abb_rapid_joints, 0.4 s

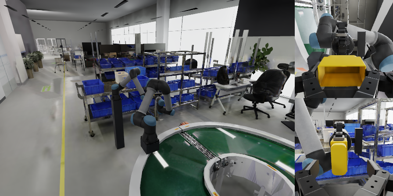R joints -150 -45 113 -247 -41 0, 377 -19 360, 20 98 -1, 98 -21 -1, 77. L joints -231 -42 102 -238 -139 -89, 381 39 362, -18 -98 -2, 0 -2 100, 60. Camera -584 -1697 1084, 42 83 -37, 89 -45 0
T_ROB_R: MoveAbsJ [-150.2,-45.0,112.6,-246.8,-41.4,0.0], vmax, fine, tool0;
T_ROB_R: g_MoveTo 76.8;
T_ROB_L: MoveAbsJ [-231.2,-42.1,102.0,-238.2,-139.4,-88.6], vmax, fine, tool0;
T_ROB_L: g_MoveTo 60.3;

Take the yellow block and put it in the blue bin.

T_ROB_R: MoveAbsJ [-159.0,-63.7,127.2,-233.5,-42.0,0.9], vmax, fine, tool0;
T_ROB_R: g_MoveTo 84.5;
T_ROB_L: MoveAbsJ [-224.1,-63.0,115.5,-211.8,-138.3,-70.9], vmax, fine, tool0;
T_ROB_L: g_MoveTo 20.6;
